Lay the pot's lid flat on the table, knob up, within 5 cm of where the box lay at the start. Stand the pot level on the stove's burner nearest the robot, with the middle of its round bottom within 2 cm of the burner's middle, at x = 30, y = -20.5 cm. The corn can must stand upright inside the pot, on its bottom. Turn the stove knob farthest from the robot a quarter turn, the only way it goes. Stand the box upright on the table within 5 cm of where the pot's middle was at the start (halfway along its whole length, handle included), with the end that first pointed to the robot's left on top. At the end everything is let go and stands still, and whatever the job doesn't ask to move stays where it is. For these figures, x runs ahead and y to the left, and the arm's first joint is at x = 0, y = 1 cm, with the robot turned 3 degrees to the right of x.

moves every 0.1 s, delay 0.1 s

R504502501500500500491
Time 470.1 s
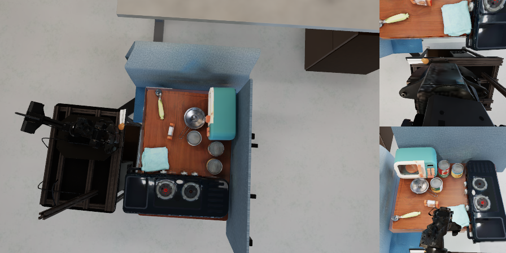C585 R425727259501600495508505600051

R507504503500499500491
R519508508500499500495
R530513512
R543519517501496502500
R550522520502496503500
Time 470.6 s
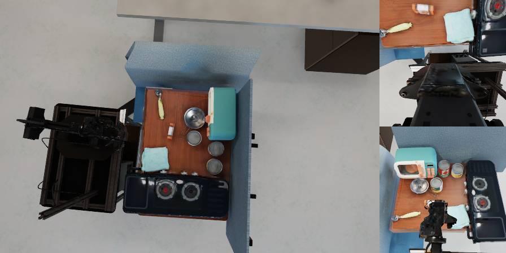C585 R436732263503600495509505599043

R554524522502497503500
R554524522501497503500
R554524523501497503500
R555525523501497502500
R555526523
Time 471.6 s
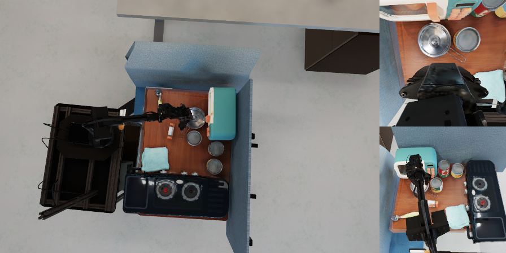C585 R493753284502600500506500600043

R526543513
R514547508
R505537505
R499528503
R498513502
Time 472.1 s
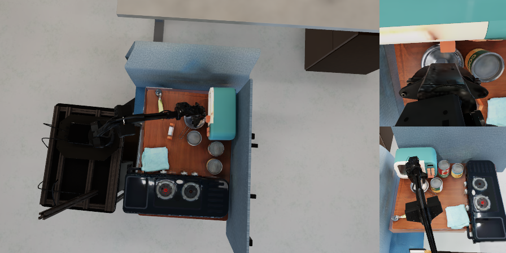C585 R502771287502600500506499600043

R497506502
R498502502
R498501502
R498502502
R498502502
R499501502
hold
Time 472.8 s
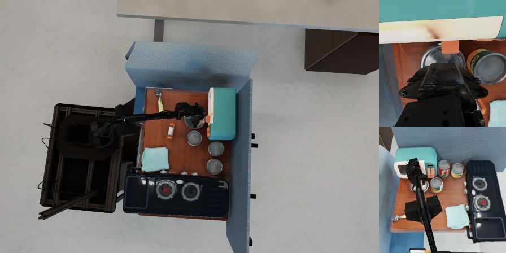C585 R501772287501600500505500600043

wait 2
R500503500
R500506499
R500507500
R499507500
R500507500
R500506500
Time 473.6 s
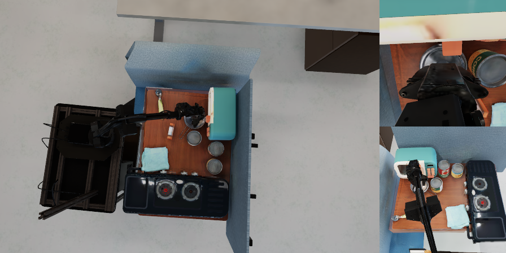C585 R501775287501600500505500600043

R500507501
R500508501
R500507500
R500507500
R500507500
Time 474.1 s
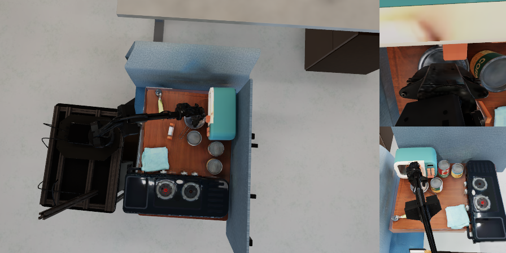C585 R501778288501600500505500600043

R499507500
R500500500
R500500500
R499502500
hold
R499501499
R498500499
R498500499500500500467
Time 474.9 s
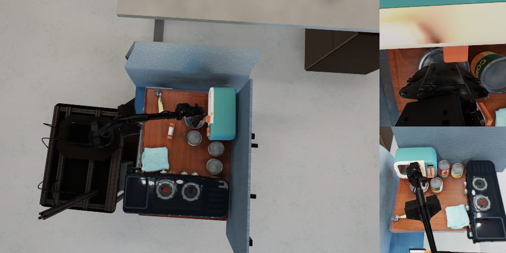C585 R502778288502600501505499600043

R499500499500500500467
R499500499500500500480
R499501500500500500493
R499500499500500500493
R499500499500500500493
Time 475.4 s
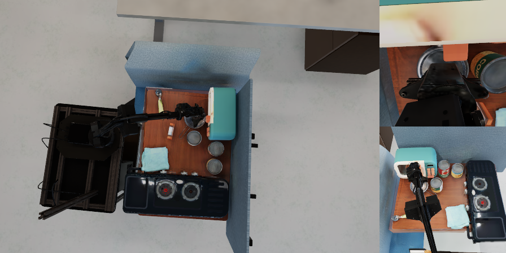C585 R501778288502600501505499600017

R498500505
R497501510
R496500514
R495500519
R495500521
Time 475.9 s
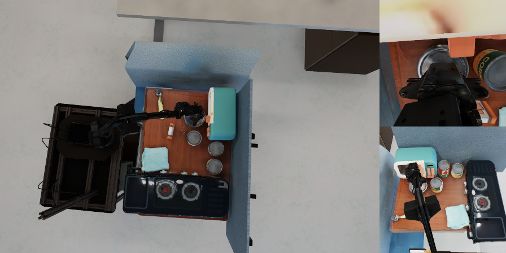C585 R500778291502600501507499600017

R495501521
R495501519
R496500519
R496500518
R496500518
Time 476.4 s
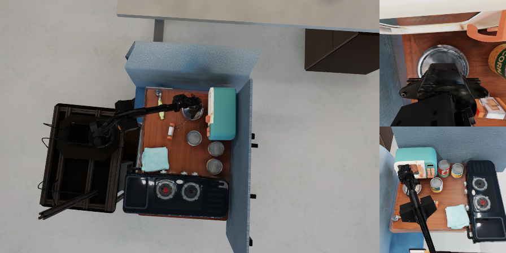C585 R498778298502600501507499600017

R498501511
R500501506
R500501503
R501500502
hold
R501500502
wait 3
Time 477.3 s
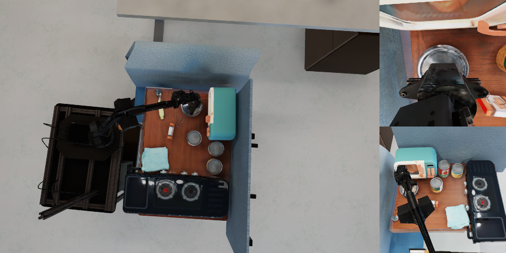C585 R497778302502600501506499600017

hold
hold
R499499500500500500521
R500497500500500500521
R501497500500500500514
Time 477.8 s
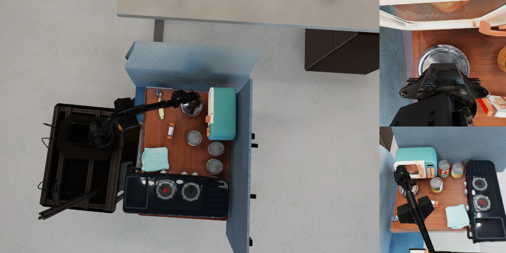C585 R497778303502600501505499600029

R501498497
R500499497
R501498497
R501498497
R501499497
R501499498
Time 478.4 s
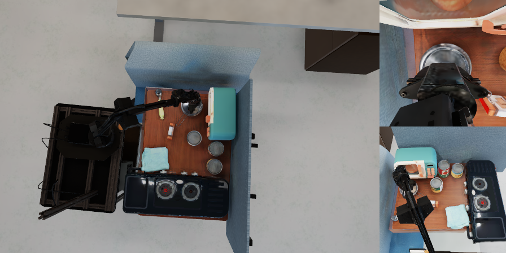C585 R497778303501600501504499600037

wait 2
R500492499
R500484499
R499483497500495499500
R499483495501490498500
R495488490501480498500
R493494484501473498500
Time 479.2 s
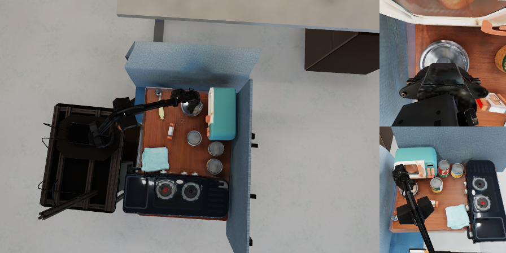C585 R495775302499600500493500600037

R491499481501471499500
R491499481501471498500
R491500482501471498500
R491499482501471498500
R492499482501473498500
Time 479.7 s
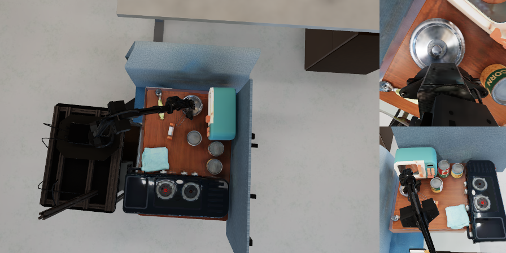C585 R489777293497600500441498581037

R493499484501476497500
R495498488501483497500
R497497492501489498500
R501495496501495498500
R502495498
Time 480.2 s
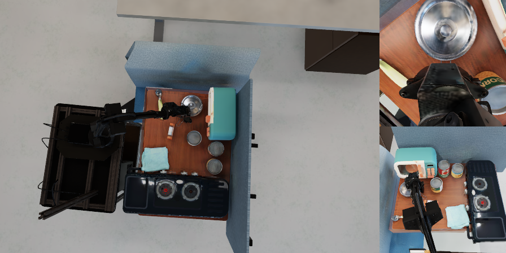C585 R485779287497600500418498557037

R502495499
R502496500
R502496500
R502496500
R502496500
R501498500
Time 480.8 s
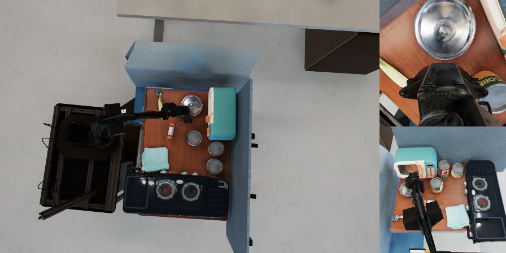C585 R485778287498600500418498557037

hold
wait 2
R500506500
R501512501
R500517501
R500518501
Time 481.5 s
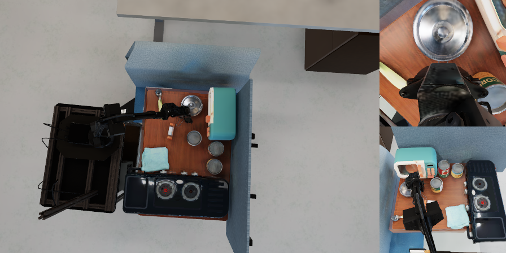C585 R487778287502600501418501557037

R498514500
R498507500
R498504501499499501471
R499503501499499501471
R499504500500499501483
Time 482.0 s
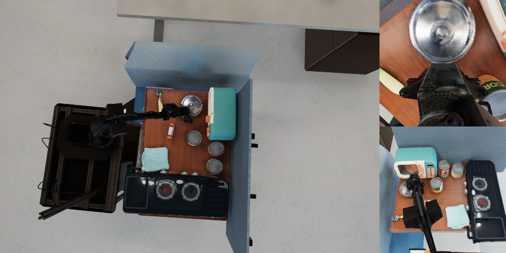C585 R487782287501600501418500557022

R499503500500500501490
R499502501499500501490
R499502501500500501490
R499495500
R499488500
R500474500
R501460500
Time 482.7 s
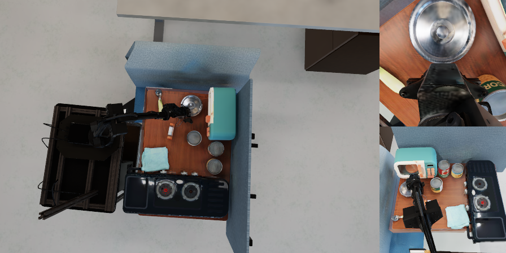C585 R486781287498600501418498557019

R501458499
R504455498501500495490
R498466488500505496490
R494476479500510496490
R487485464500516497490
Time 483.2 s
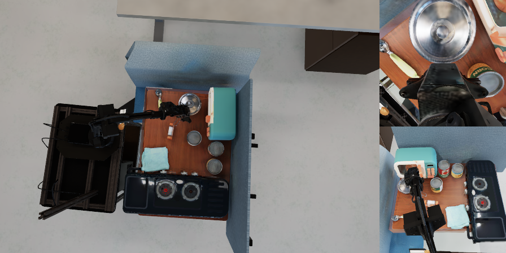C585 R484766284498600501420498560019

R481491454500520498490
R478492447500523497490
R478491444500524496490
R477491443500525497490
R476492442499525497490
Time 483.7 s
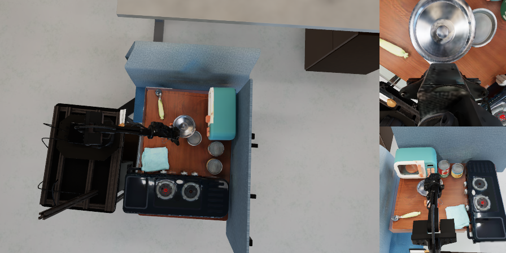C585 R473766263496600501443497582019

R476492442499525497490
R476493442499526497490
R475493442499526497490
R474494442499525497490
R474494444499524497490
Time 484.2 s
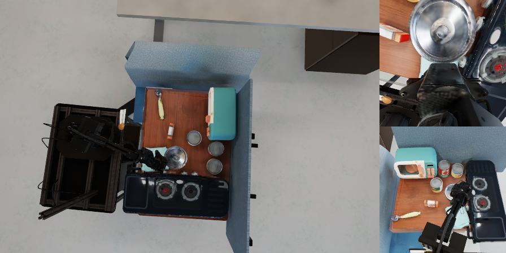C585 R462765235497600502481498598019

R475494446498524498490
R479496455499520499490
R484496462499517498490
R489496475499511498490
R493495483499507499490
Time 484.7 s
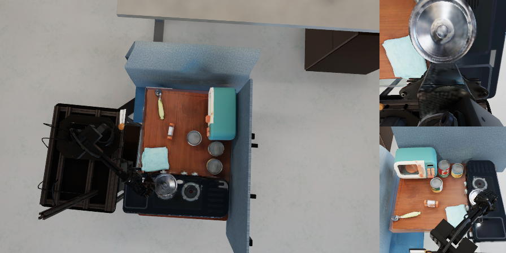C585 R451765213499600501514499599019

R498495492499504499490
R500495496
R500495497
R500495498
R501495498
R501495498
R500496498
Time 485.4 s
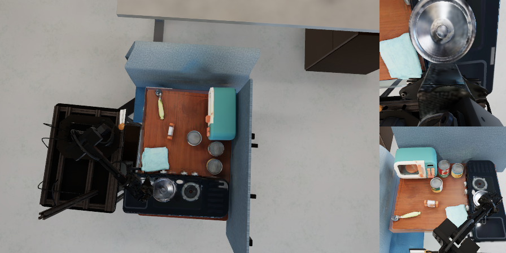C585 R450765211499600501516499599019

R500498499
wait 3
R501505497
R502510495
R502511495
R502512496
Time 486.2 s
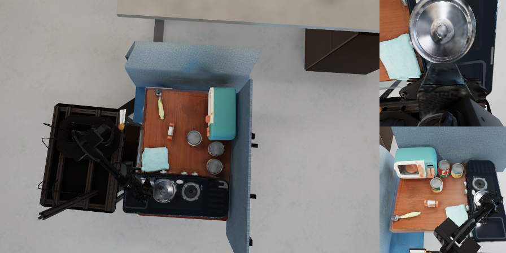C585 R451766210499600501518499598019

R501511498
R500510499
R499507500
R499504501
R499503501
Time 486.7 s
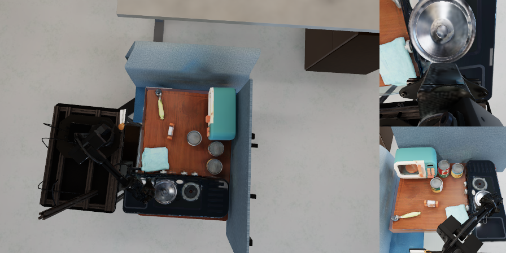C585 R452769209501600500518500598019

R499503501
R499503500
R499503501
R499502500
R499502501
R499502500
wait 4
R500501500500500500519
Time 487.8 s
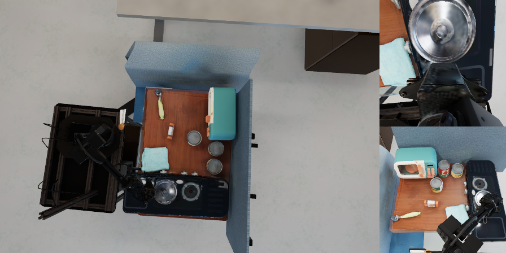C585 R452769208501600499518501598019

R500500501500500500519
R500500501500500500513
R501497499
R501498499
hold
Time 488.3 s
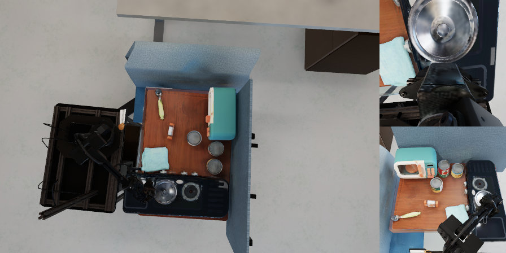C585 R451770209500600500518500598035

hold
R500491500
R500483500
R501474501
R503465500
R511474506500490497500
R517486512501481496500
R525496522504474495500
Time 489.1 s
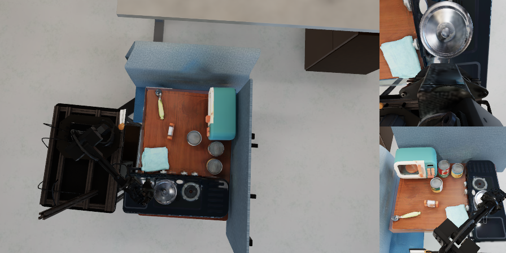C585 R453760210501600502511498599035

R533500529505469494500
R535502531505467494500
R536503531504466495500
R535505532505467495500
R535506533506466495500
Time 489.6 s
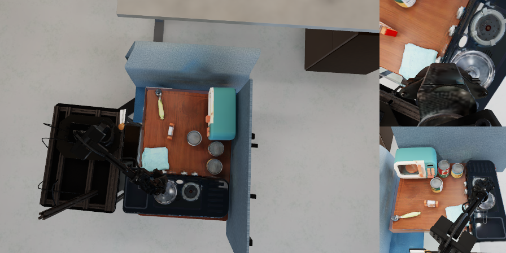C585 R469759224510599513452494587035

R534505532505467495500
R534505532505467495500
R534505533505467496500
R534506532505466495500
R533508533505466495500
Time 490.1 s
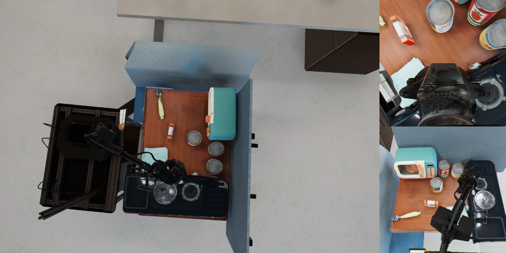C585 R484761236509596525414495551035

R531508532505467496500
R526517528504474497500
R521524523503481498500
R513535516502489500500
R509543512501496501500
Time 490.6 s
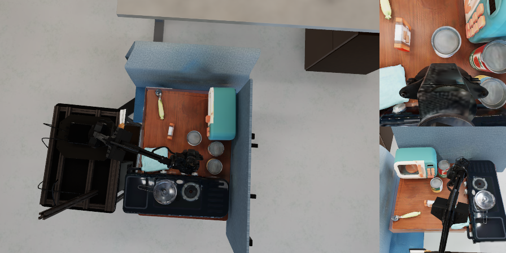C585 R497769248503594534400500507035

R504537509
R502527507
R500514506
R500506505
R500502504
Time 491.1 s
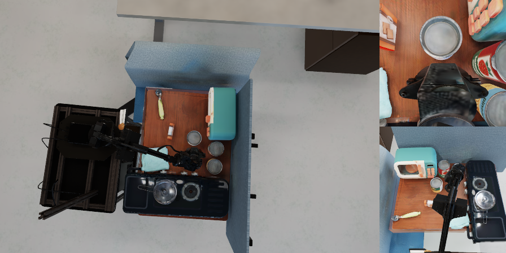C585 R499780249503594534400500507035

R500502504
R500501504
R500501504
R500501503
R500501502
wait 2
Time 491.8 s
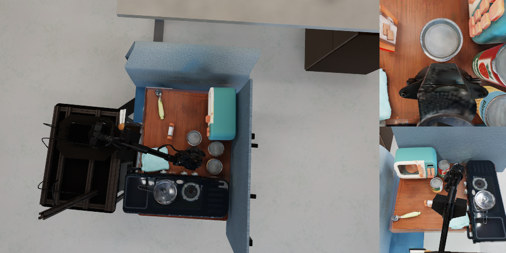C585 R499780250502594534400500506035

hold
R500500506
R501501512
R498501521501498500500
R497499526500496499500
R494498528500496500500
R495495530500496499500
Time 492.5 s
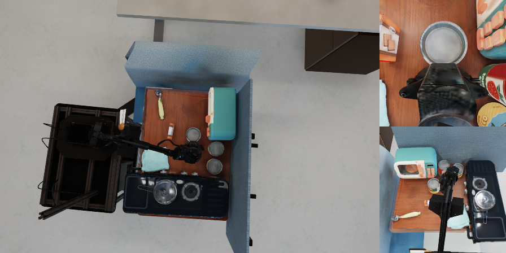C585 R497783258499594535400499502035

R495494530500496499500
R494495530500496499500
R493494530500495499500
R493492529500495499500
R493492529500497499500
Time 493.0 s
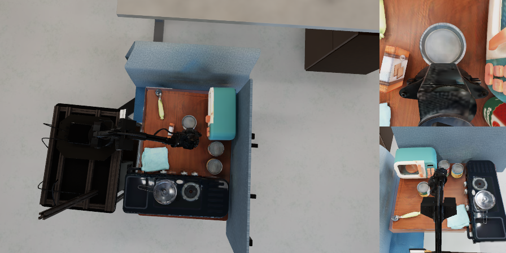C585 R493782273496594535400499493035

R493493529500497499500
R492495529
R491496529
R491496530500501499500
R491497530500502499500
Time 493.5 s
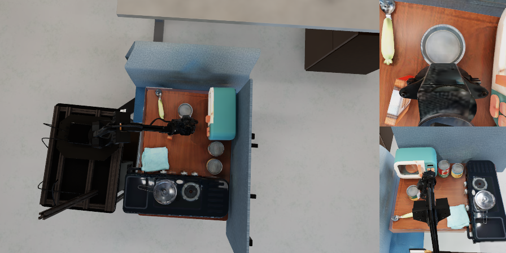C585 R489781287496594535400499491035

R490498529500505499500
R489500529500508499500
R491501525500507499500
R493501522500506500500
R497499518500504500500
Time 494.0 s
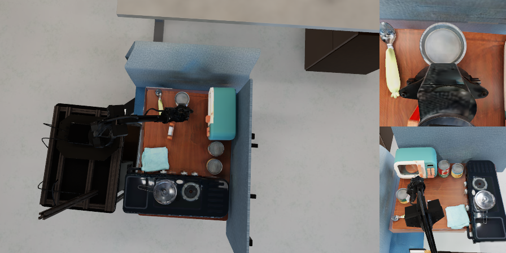C585 R484783299500594534400499504035

R499498516
R500497510
R501498504
R501498503
R501498503
R500498504
R500498504
R500498503
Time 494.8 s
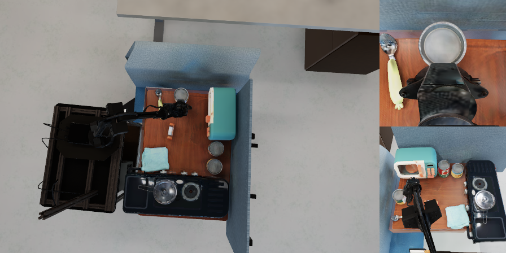C585 R483783302500594534400498505035

R500499502
R500499502
R500499502
R499499502
hold
R499494497497500500500
R498489492495500500500
R495480482491500500500
R494472473486502501500
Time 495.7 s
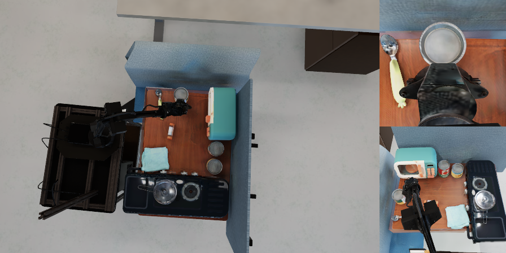C585 R482779301501596528400499506036

R491475463482504501500
R488481457480505502500
R485490455480505503500
R482497454480506503500
R485500463484505503500
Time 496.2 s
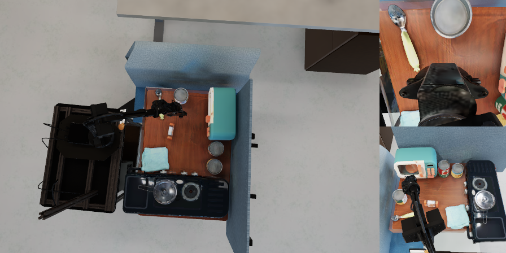C585 R477771287500600498400500510036

R489500471489505503500
R494500481494504502500
R497500486497503502500
R499499489
R499500489
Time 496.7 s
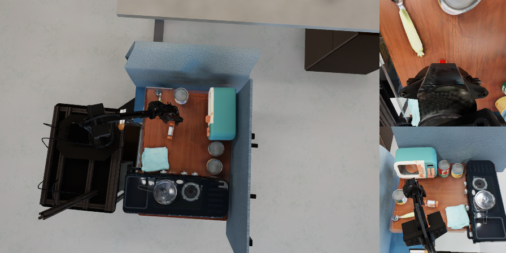C585 R474771281498599485401500513036

R500500489
R500500489
R499500492
R499500495
R500500498
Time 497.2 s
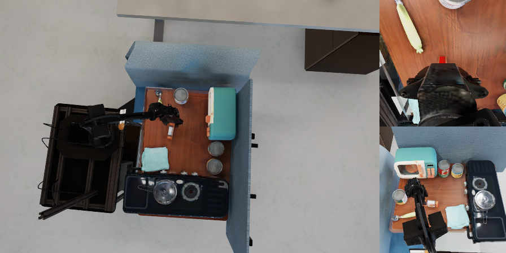C585 R474771278497599484401499515036

hold
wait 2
R499506498
R499512496
R499517495
R500518495
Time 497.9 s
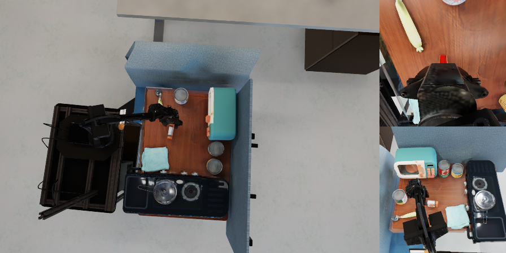C585 R473773277497599484401500515036

R499518497
R499515499
R500509500
R500505500
R500503500501500500473
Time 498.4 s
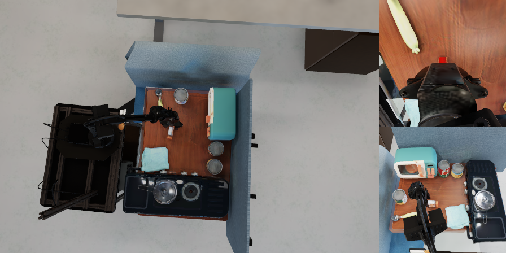C585 R473778276497599484401499515036

R500503500501500499473
R500502500500500500484
R500501501500500500492
R500501501500500500492
R500501500500500500492
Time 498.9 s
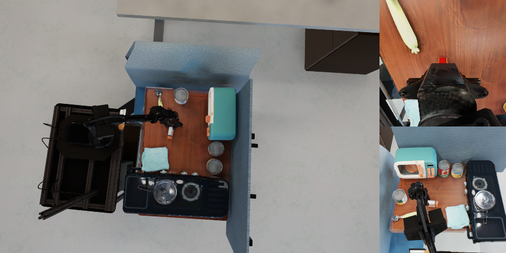C585 R473778276497599484401500515017

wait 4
R500492501506500499490
R500482501511500498490
R504473501519501496490
R508469501524501495490
R515474497528502493490
R518483496532502493490
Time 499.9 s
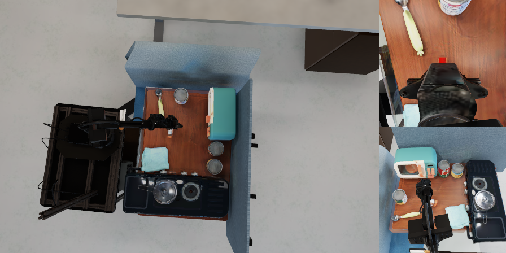C585 R475771278501598519401498513017

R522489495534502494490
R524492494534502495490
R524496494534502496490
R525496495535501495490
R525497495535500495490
